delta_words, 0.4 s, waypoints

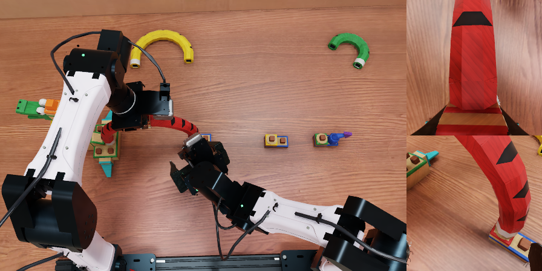R -45 801 239, -49 53 69, 82 1 57, 91. L -148 733 303, 23 97 1, 4 0 -100, 31. Camera 908, -1 94 34, 100 1 0

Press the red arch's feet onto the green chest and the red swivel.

R right 0 open 1 L right 3 up 8 tipaway 1 cw 1 close 31
